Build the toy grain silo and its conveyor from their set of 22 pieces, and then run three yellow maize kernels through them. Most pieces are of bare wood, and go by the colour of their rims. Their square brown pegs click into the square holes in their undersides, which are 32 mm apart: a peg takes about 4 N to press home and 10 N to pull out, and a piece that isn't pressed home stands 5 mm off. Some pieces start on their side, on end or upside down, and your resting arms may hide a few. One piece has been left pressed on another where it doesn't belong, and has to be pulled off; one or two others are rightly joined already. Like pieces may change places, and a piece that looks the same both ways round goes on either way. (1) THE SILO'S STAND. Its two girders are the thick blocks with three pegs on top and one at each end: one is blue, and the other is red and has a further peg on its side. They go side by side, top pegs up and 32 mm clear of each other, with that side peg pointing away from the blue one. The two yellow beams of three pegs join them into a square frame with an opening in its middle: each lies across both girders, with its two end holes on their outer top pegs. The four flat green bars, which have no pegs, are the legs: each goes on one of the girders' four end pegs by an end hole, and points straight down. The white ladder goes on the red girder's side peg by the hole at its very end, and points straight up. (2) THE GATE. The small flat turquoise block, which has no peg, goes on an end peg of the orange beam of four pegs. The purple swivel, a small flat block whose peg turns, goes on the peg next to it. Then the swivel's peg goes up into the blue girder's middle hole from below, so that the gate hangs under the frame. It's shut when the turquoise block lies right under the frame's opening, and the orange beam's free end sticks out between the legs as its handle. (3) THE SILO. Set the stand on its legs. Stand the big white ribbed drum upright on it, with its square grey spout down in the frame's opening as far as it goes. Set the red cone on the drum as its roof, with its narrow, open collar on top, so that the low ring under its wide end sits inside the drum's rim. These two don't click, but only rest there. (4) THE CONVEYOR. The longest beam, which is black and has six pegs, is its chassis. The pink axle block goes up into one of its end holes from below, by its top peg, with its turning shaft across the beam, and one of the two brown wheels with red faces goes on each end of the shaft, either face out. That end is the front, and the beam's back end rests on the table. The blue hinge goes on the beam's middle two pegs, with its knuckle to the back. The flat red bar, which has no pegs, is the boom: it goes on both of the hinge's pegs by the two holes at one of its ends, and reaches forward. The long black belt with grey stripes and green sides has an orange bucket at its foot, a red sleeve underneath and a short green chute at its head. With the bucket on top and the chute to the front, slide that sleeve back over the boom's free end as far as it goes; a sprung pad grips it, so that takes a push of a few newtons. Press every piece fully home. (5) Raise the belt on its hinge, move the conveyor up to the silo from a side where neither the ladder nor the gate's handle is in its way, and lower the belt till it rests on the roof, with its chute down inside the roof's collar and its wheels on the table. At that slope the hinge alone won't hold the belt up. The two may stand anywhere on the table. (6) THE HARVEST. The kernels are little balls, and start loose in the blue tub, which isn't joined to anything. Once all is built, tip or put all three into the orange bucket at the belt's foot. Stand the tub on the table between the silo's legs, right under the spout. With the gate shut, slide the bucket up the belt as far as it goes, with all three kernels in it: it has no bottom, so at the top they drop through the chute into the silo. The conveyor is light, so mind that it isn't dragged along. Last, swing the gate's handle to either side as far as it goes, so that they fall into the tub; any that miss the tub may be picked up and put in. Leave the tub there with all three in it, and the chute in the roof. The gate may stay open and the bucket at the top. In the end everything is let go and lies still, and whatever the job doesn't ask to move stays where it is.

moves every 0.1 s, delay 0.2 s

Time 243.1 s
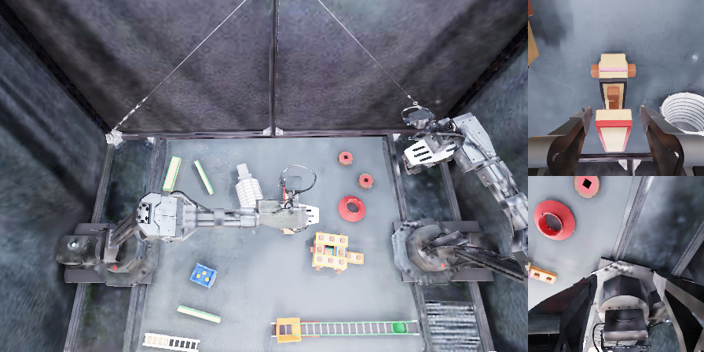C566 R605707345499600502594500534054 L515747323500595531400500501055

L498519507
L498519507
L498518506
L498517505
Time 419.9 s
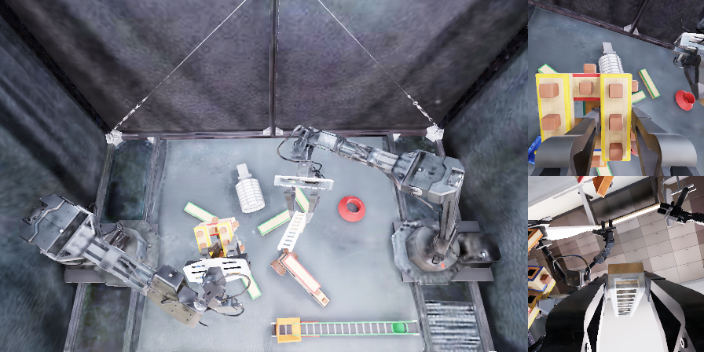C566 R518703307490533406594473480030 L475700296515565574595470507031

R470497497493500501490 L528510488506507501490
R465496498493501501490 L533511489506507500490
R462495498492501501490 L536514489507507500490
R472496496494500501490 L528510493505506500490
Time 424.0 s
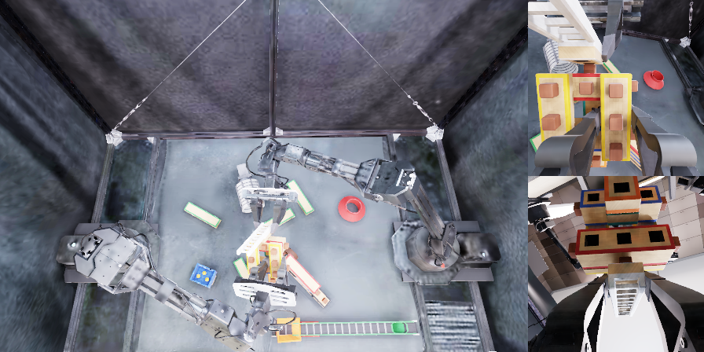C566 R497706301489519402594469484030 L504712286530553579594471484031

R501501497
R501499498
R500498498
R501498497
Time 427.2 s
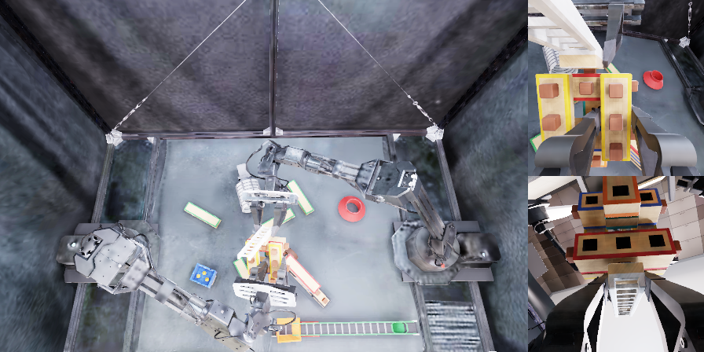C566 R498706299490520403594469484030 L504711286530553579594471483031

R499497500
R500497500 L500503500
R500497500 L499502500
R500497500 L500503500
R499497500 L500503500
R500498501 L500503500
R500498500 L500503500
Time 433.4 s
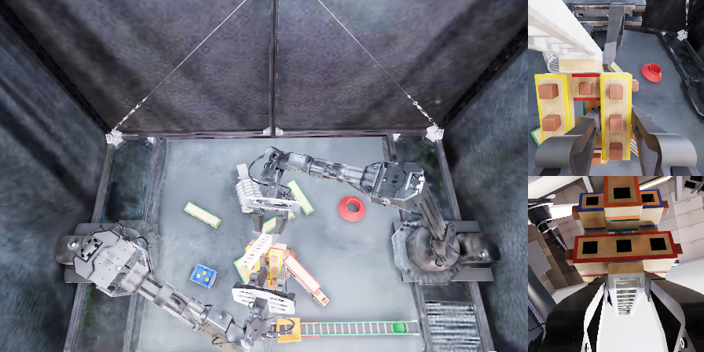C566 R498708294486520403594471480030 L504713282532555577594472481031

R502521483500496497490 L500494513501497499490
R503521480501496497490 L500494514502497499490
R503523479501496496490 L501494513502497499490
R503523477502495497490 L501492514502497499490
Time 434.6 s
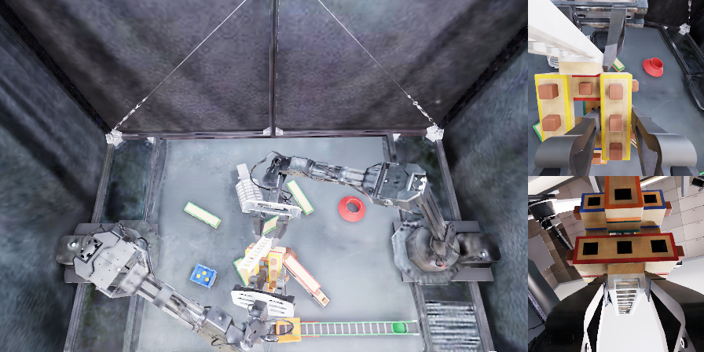C566 R498710292482518403593472477030 L504715280532557576594473481031

R501503499 L503488523504496498490
R500505496 L502490521503496498490
R500506495 L502491519502496498490
R500506495 L502491519502496498490
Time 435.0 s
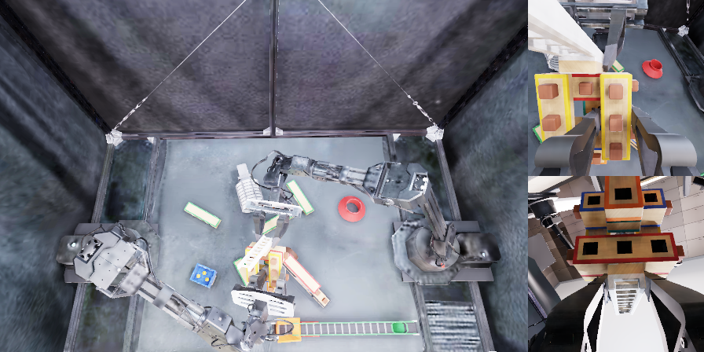C566 R498709293481518403593473477030 L504714281532556577594473480031

R500506495500499499526 L502491519502496498490
R500506495500499499526 L502491519502496498490
R499506496501499499521 L502491518502496498490
R499512496502498498505 L501491513502497498490
R503511509502498498500 L501491512502498498490
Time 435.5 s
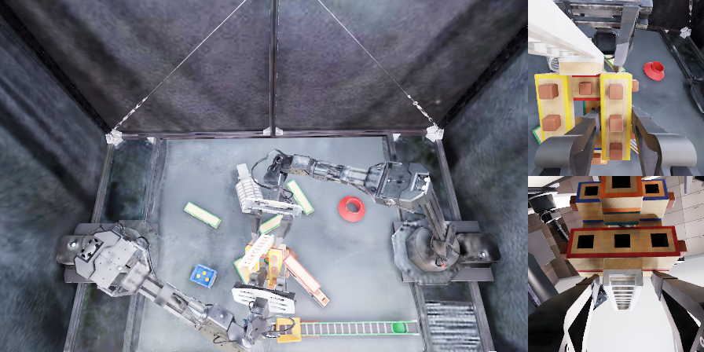C566 R497707293480516403594474476052 L504714282531556577595473482031

R506508523502498498500 L501491512502498498490
R508509535502499497500 L501491510502498498490
R508509543501500497500 L500493505
R507521539507506494500 L499494497
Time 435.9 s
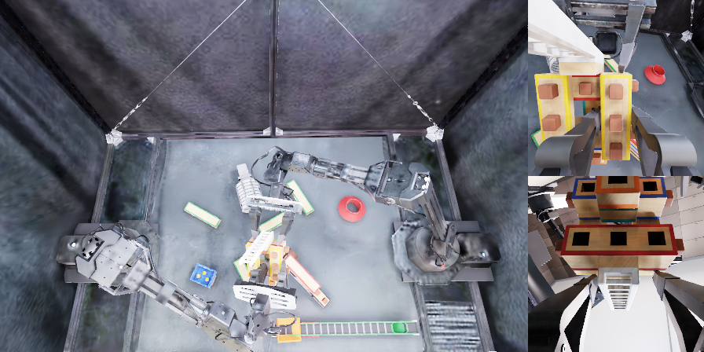C566 R499706295482517403594475478054 L504713286529555578595473484031

R506535533512512491500 L499496491500503499490
R506541530517516490500 L498497489499503499490
R505540527519516491500 L499498491
R505539525520515491500 L500499495
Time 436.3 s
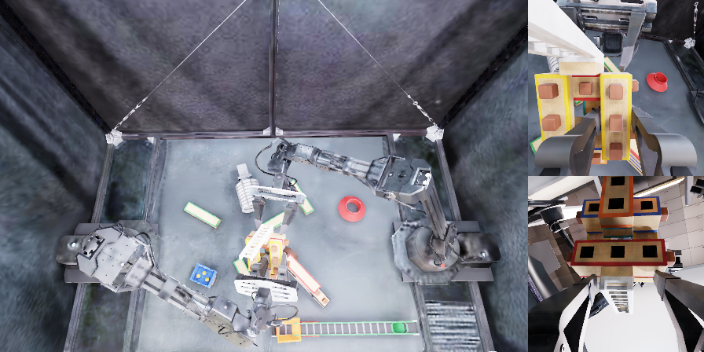C566 R500709302480523405593473474055 L504712289527554580595473486031

R505538526520516491500 L500502498
R506538526519516491500 L501501498
R507539527519516491500
R507539527519516491500
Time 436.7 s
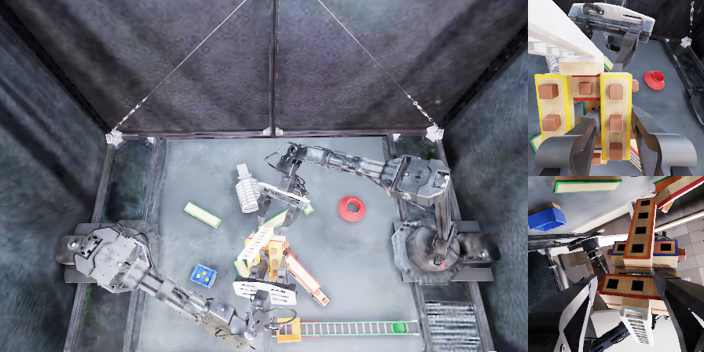C566 R501721306467548419583475451055 L504711287529554579595471484031

R507539525519516490500
R508539525520515490500
R508539525520515491500
R508538525519514491500
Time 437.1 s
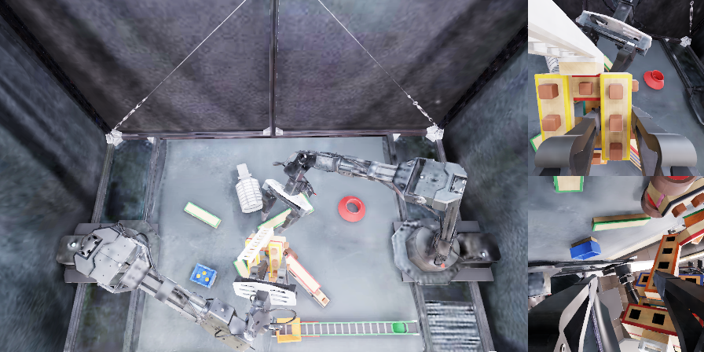C566 R501731311459567438571481432055 L504711287530554579594471484031

R508535524517513492500
R508530522514510493500
R506526519511507495500
R505524517508506495500
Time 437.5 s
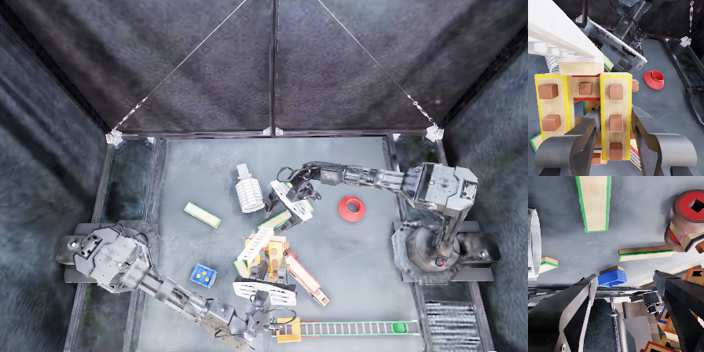C566 R502740314457581459559490420055 L504711287530554579594471484031

R505522516507505496500
R505522515506504496500
R505521515505504496500
R505522515505504496500
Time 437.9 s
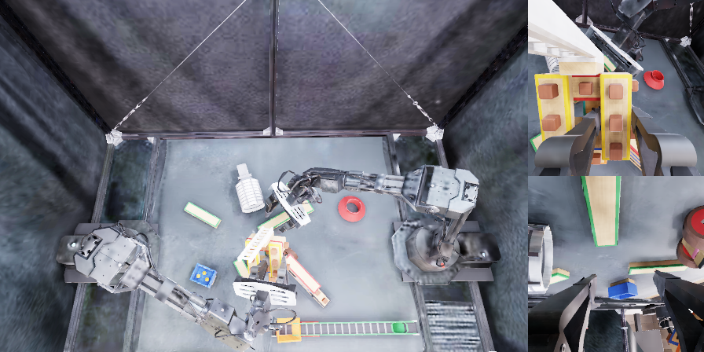C566 R501744315457584468554496416055 L504711287530554579594471484031

R505523515505504496500
R506522514504504496500
R506520514503503496500
R507519513502502496500
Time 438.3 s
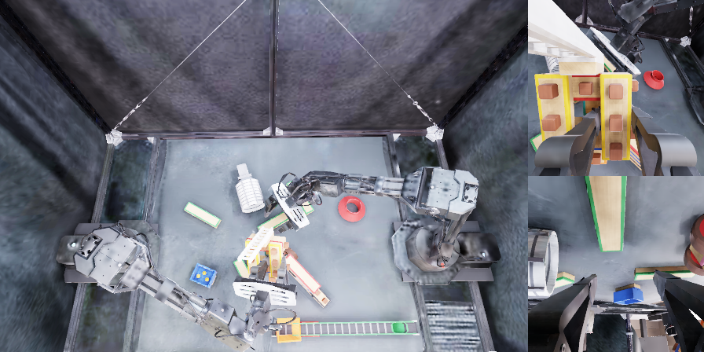C566 R501746316457586473551499414055 L504711286530554579594471484031

R507517514501501496500
R507517513501501496500
R507518513501502496500
R505512513501502497500
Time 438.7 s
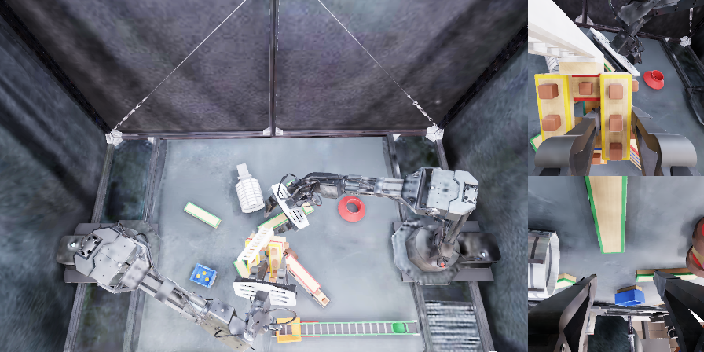C566 R501747316457586474551499414055 L504711286530554579594471484031

R504508510
R502504506
R500501503
hold
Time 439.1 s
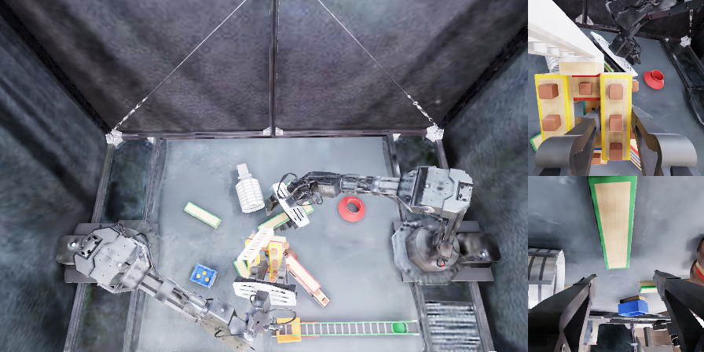C566 R502751319459588475550499413055 L504711286530554579594471484031

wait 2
R493507501501500502491
R488513501501499502491
R485515500501499503494
R488510498
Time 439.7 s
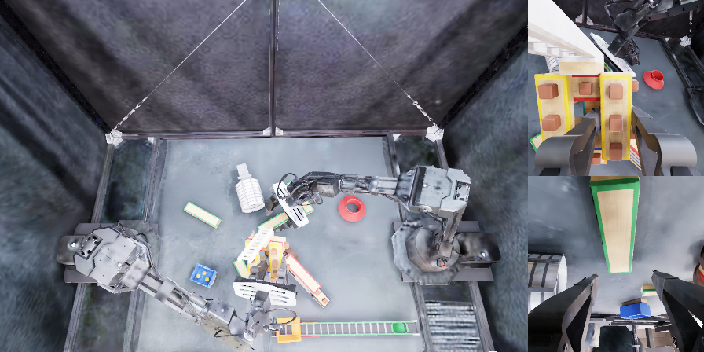C566 R502753319459588476549499413050 L504711286530554579594471484031

R490508497
R491508493
R491507493
R492506492
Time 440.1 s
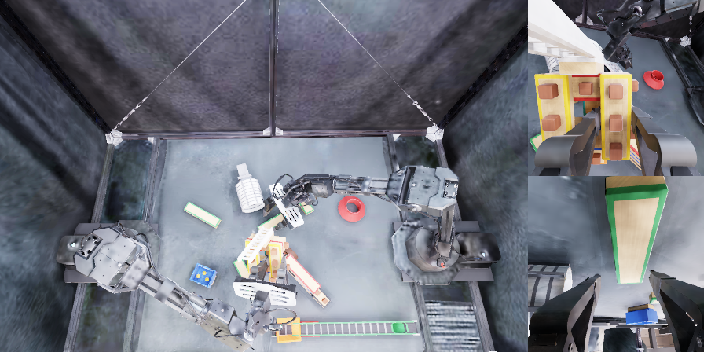C566 R499758321458588476548499412047 L504711286530554579594471484031

R493505493
R494505493
R496502493
R499500493501498500500
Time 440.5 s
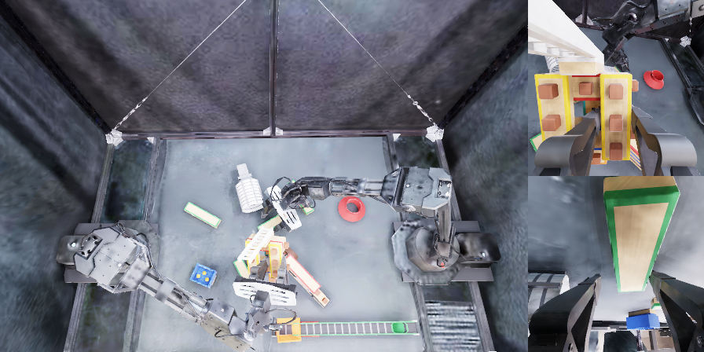C566 R497761320458588476548499412047 L504711286530554579594471484031

R500500493
R500499494
R500499494
R499499495
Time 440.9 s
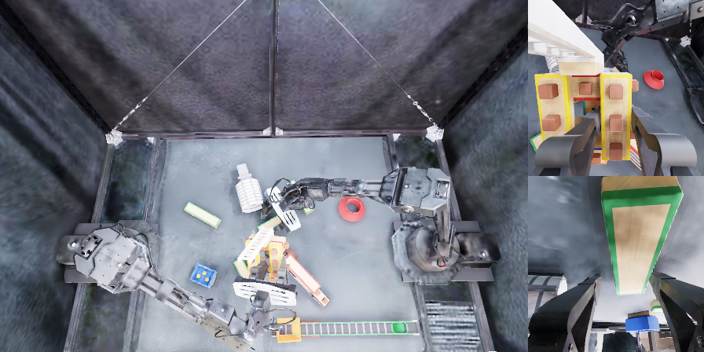C566 R497761319458588477549500413047 L504711286530554579594471484031

R499499495
R500499494
R499499496
R500499497
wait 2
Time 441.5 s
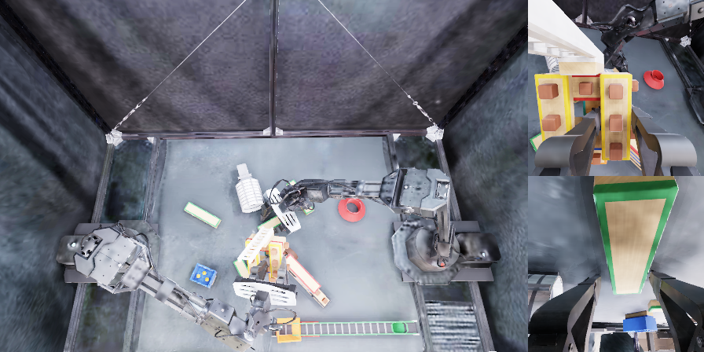C566 R497761318458588476550500413047 L504711286530554579594471484031

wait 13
R500499500500500500460
R499499500500500501460
R500500500500500500466
R500501500500500500470
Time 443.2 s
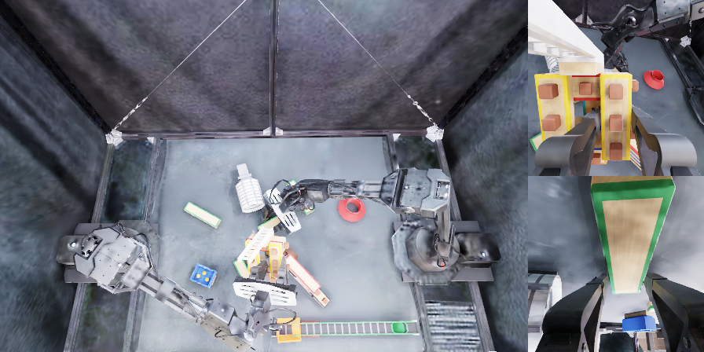C566 R497761318458588476550500413032 L504711286530554579594471484031

R500501500500500500470
R500500500500500500470
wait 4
R501482501500500501490 L480488506499500497490
R502463501500500503490 L460475510498499494490
R507448503500500509490 L447464516496499491490
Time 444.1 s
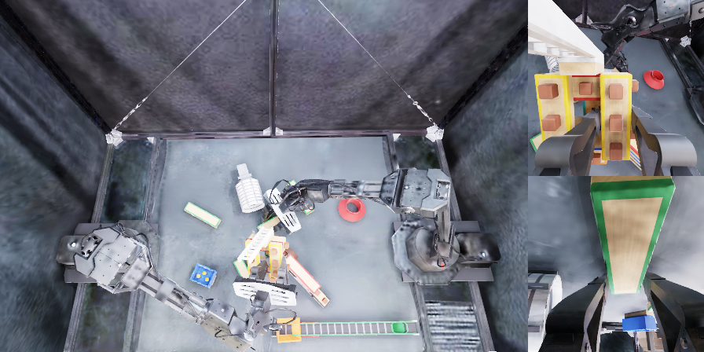C566 R497761318458588476550500413030 L504711287530554579594471484031

R512444506499500514490 L443462517496500490490
R514449510499501515490 L456473523495499488490
R514455511498502514490 L469483526494498486490
R512462508498502513490 L479491526495498487490
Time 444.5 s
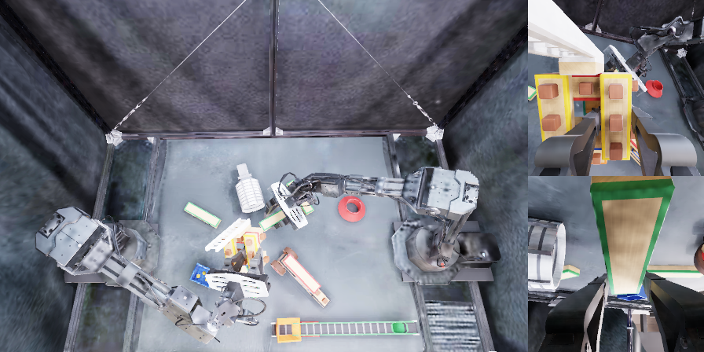C566 R499744318449582475551506414030 L488700291535554577591461486031

R511464506498501513490 L487496528495498487490
R511463507499501513490 L492501530495498486490
R511465508499501512490 L496503528495498487490
R511464508498501512490 L501506527495498486490
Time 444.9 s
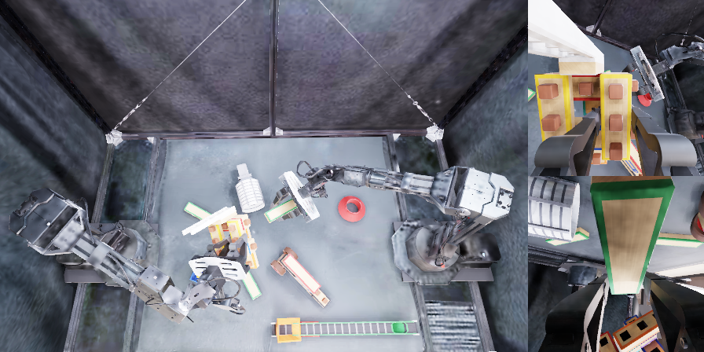C566 R504729320435572475550514414030 L481696298543553573583445491031

R511463507498501512490 L506510528495498486490
R511465507498501512490 L508511527495498487490
R510466508498501512490 L516516522496499490490
R509467507498501511490 L524521517497499492490
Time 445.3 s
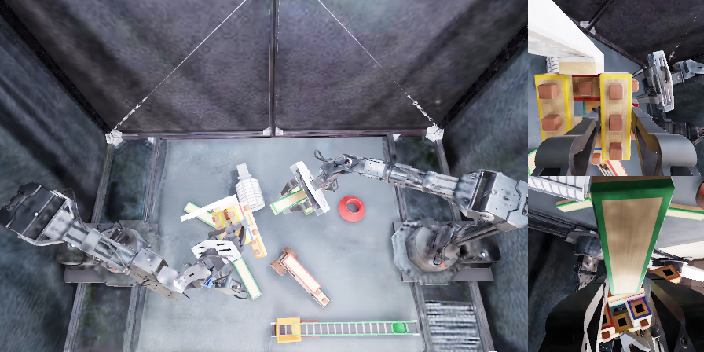C566 R508715322425561474547521414030 L482697307551549571571430498031

R509468508498501511490 L528526514498500494490
R506478506499501508490 L522524510499500497490
R501493505499501504490 L519521508499500498490
R496504504 L517520507
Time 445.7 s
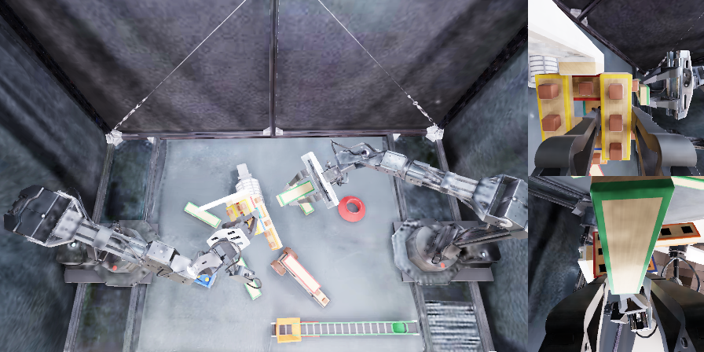C566 R511702323417550474543527414030 L490702313556546569562422502031

R495508503 L517517506499499499490
R494510503498500500490 L515512505
R494511503 L512510505499499498490
R495511503 L510509504
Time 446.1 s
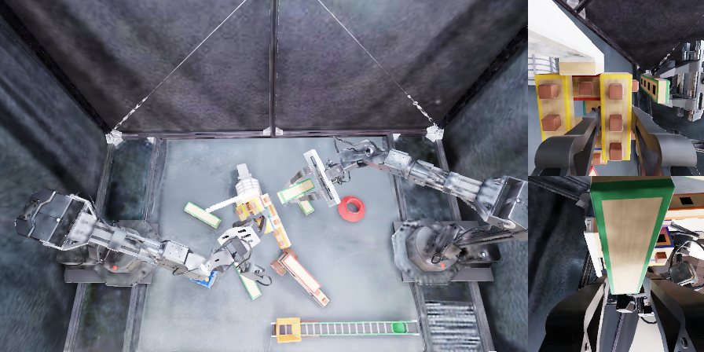C566 R511700324415547474542528414030 L495708315557546568561421502031

R495510502 L509508504499499498490
R495509502 L509507504
R496509501498500500490 L508507504
R495510501 L508507503499499499490
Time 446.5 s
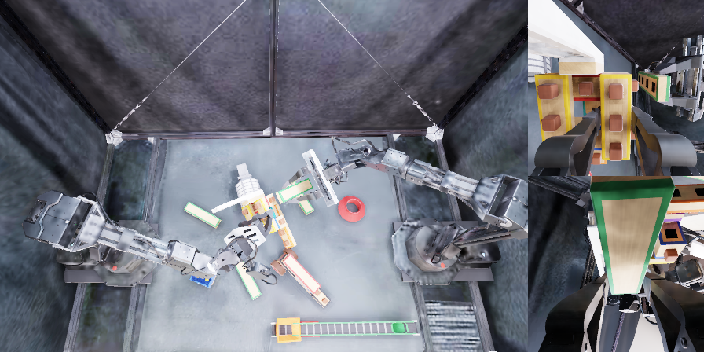C566 R510701324415546474542528414030 L498710316558545568560420503031

R496509501 L506506503
R496508501 L503504503
R497508501 L502502503
R497507501 L501503502
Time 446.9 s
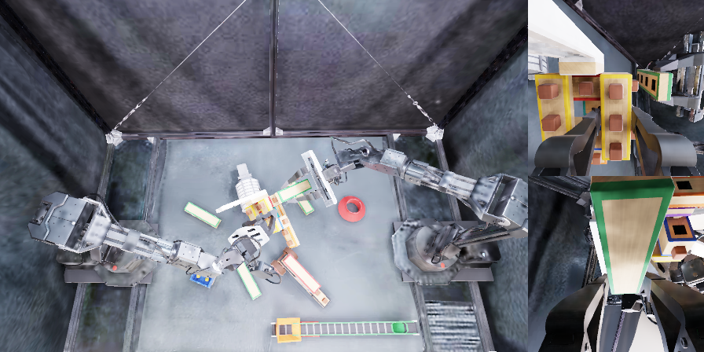C566 R510702324415545474542528414030 L500711316558545568559420503031

R497507501 L501503502
R497508501 L500503502
R498506501 L500502502
R499503500
hold
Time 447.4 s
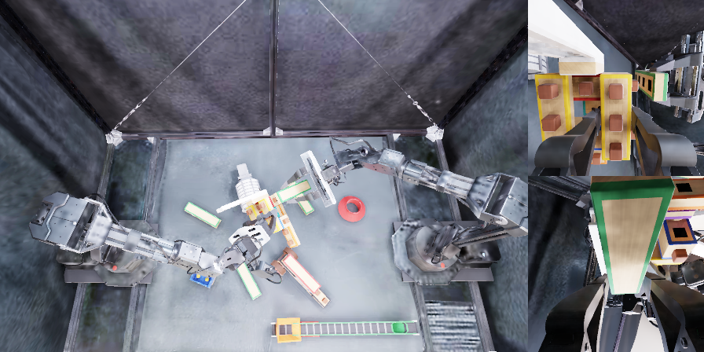C566 R509703325415546473542527413030 L501712316558545568559419504031

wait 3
R499501501
R498503501500501500490
R497504502
R497504502
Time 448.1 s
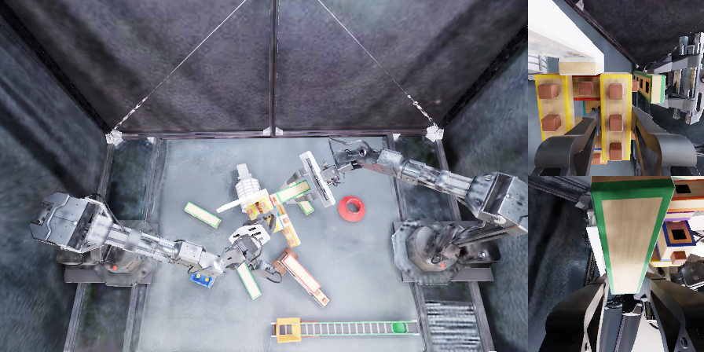C566 R509704325415546473542527413030 L501712317557545568559419504031

R499504501
hold
hold
hold
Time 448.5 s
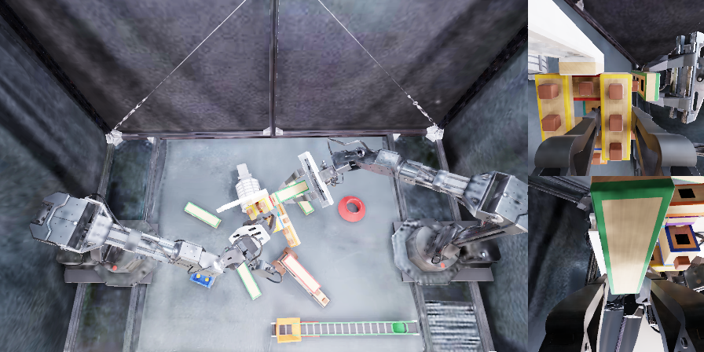C566 R508705325415546474541527413030 L501712317557545568559419504031

hold
hold
hold
R500501501501500499490
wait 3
R499500500
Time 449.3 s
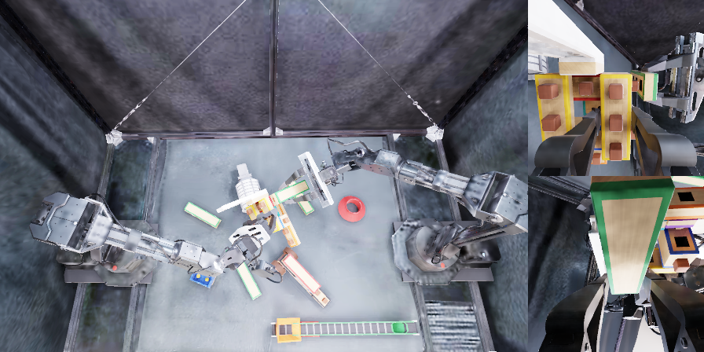C566 R508706325415546474541528413030 L501712317557545568559419504031

R498501500
R498501500
R498501499
R497501500
R497501500
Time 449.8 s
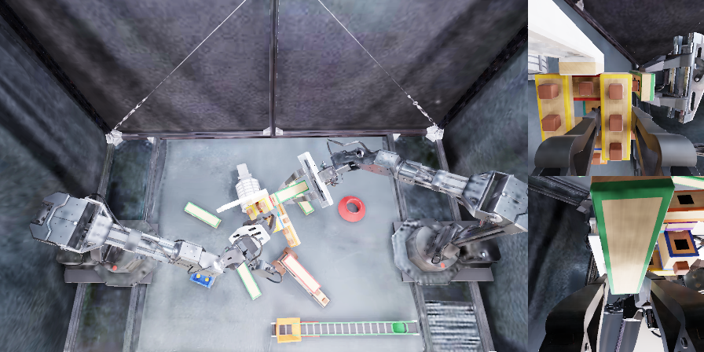C566 R508707325416547474542527413030 L501712317557545568559419504031

R498501500
R497502500
R498501501
hold
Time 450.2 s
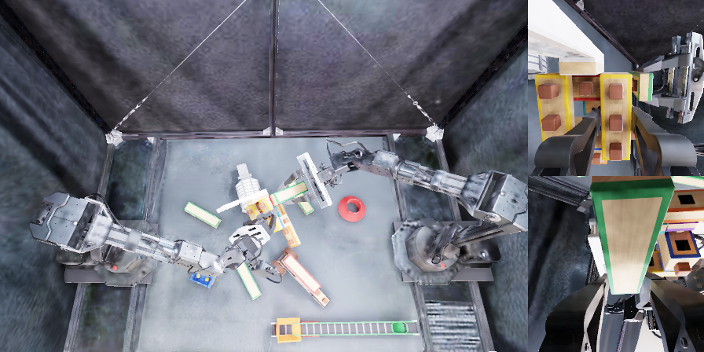C566 R508707325415547474541526413030 L501712317557545568559419504031

hold
hold
hold
hold
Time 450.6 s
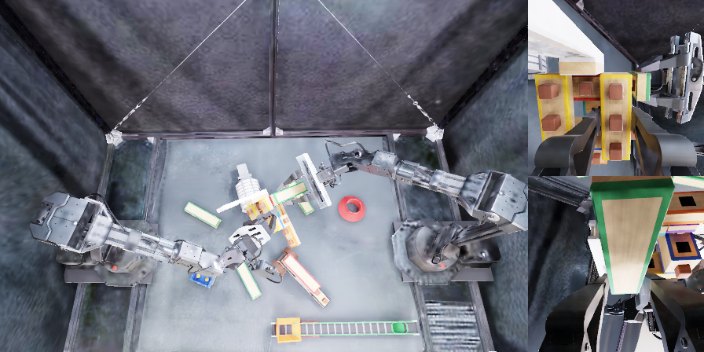C566 R507708325415547474541526413030 L501712317557545568559419504031

hold
R499502500
R497504501
R496506500
R496507500
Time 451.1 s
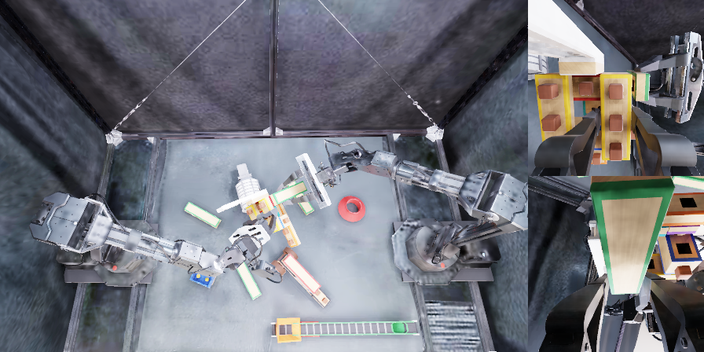C566 R507708325415547474542527413030 L501712317557545568559419504031

R497507499 L501499499
R497508498 L501499498
R497508499 L501499498
R496510498 L502499499
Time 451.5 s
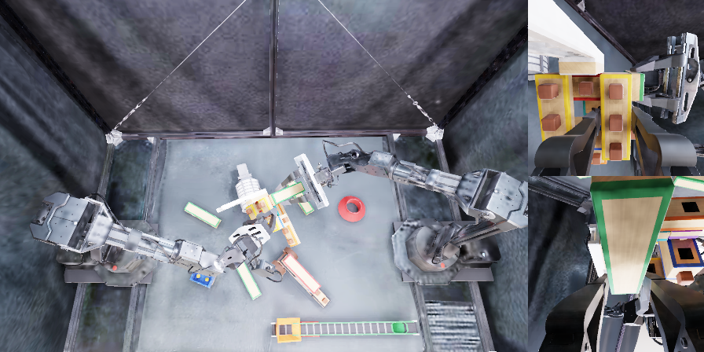C566 R506709325415546474541528413030 L500712317557546569559419505031

R495511498 L502498499
R500500500 L503497498
R500500500500500500490 L503495498
L504494497
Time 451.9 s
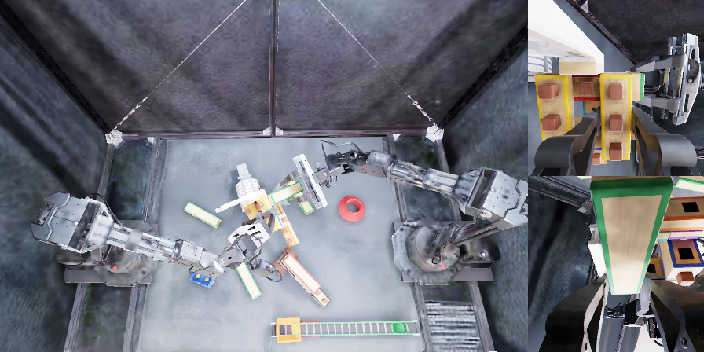C566 R505710326415546475541528413030 L500713318555547569560420506031

L503494498
L504494498
R500501500500500500526 L503495498
R500500499500500500526 L504494498
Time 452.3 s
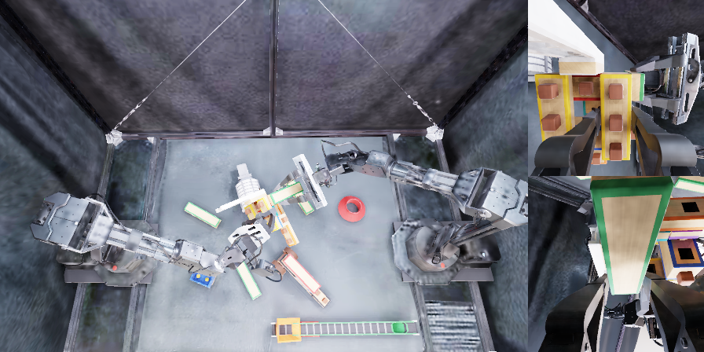C566 R505710326415546474541528413030 L500714318555546569560420506031

R501503498499500500521 L503495498
R503503498499500499505 L501496499
R515497500 L500498499
R526491504 L501498499
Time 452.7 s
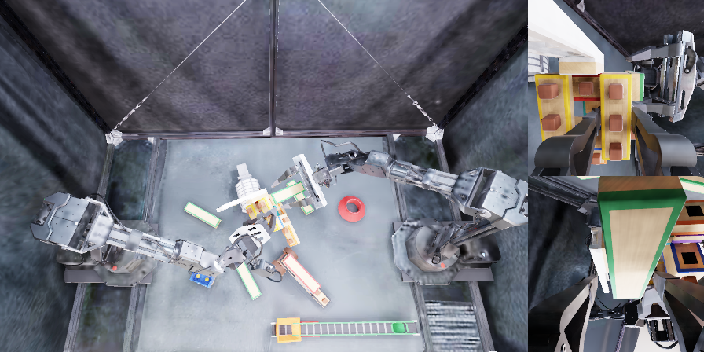C566 R505711326415546475541529413054 L501713317557545569560420504031

R535484509
R537481512
R526494510501495498500 L486493498
R515506508504488496500 L472488497
